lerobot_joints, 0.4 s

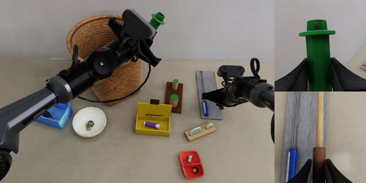R joints 2 121 -75 -3 23 3, 481 -316 60, 46 -3 -89, -5 -100 1, 15. L joints -35 112 -96 -49 -4 74, 507 -49 334, 83 -54 -16, -55 -74 -38, 26. Camera -15 -27 723, 63 1 -78, 2 -100 0
{"right_j1.pos": 1.6, "right_j2.pos": 121.1, "right_j3.pos": -75.4, "right_j4.pos": -2.8, "right_j5.pos": 23.4, "right_j6.pos": 2.7, "right_grip.pos": 16, "left_j1.pos": -35.4, "left_j2.pos": 112.1, "left_j3.pos": -95.7, "left_j4.pos": -48.8, "left_j5.pos": -3.7, "left_j6.pos": 74.0, "left_grip.pos": 26}

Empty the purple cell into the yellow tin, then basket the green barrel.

{"right_j1.pos": 2.4, "right_j2.pos": 126.2, "right_j3.pos": -73.5, "right_j4.pos": -6.0, "right_j5.pos": 15.1, "right_j6.pos": 8.9, "right_grip.pos": 0, "left_j1.pos": -19.8, "left_j2.pos": 119.0, "left_j3.pos": -108.7, "left_j4.pos": -50.5, "left_j5.pos": 12.8, "left_j6.pos": 59.8, "left_grip.pos": 0}
